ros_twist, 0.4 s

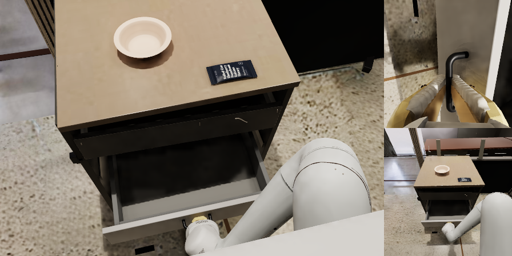R 434 -20 -385, 51 0 -86, 86 -1 51, 4. Camera 153 60 688, 51 -12 -85, -22 -98 0

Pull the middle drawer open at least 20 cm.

twist: {linear: {x: -0.033, y: 0.000, z: 0.001}, angular: {x: 0.00, y: 0.00, z: 0.00}}
gripper: {position: 0.004}
